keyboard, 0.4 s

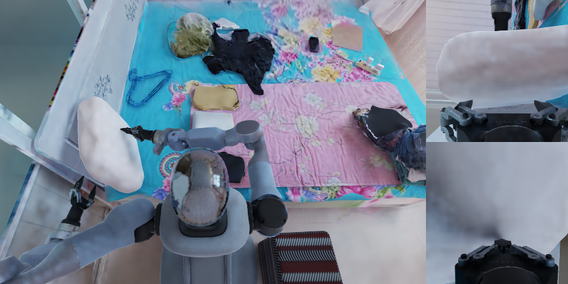R -456 962 615, -96 4 26, -1 -99 14, 0. L -538 950 345, 13 5 99, 4 100 -5, 103. Camera 1231, 0 87 49, 100 0 0

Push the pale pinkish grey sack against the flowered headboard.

R> d43 r10 s30 k1 q3 j1 L> d4 f13 s30 q1 l1
